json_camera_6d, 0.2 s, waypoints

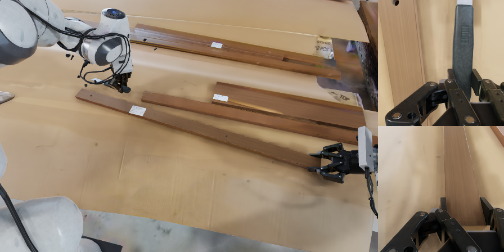R 421 126 830, -77 11 63, 34 -76 55, 49. L -280 -161 1019, -16 53 83, 43 -72 54, 27. Camera 765, 0 -58 -82
{"right": {"position": [0.421, 0.126, 0.830], "rotation": [-0.543, -0.635, -0.550, 0.340, -0.764, 0.548], "gripper": 0.049}, "left": {"position": [-0.280, -0.161, 1.019], "rotation": [-0.890, -0.442, 0.112, 0.428, -0.722, 0.544], "gripper": 0.027}}

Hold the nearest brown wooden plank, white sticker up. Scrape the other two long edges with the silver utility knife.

{"right": {"position": [0.421, 0.126, 0.830], "rotation": [-0.543, -0.635, -0.550, 0.340, -0.765, 0.548], "gripper": 0.009}, "left": {"position": [-0.277, -0.162, 1.028], "rotation": [-0.896, -0.434, 0.090, 0.412, -0.741, 0.530], "gripper": 0.000}}
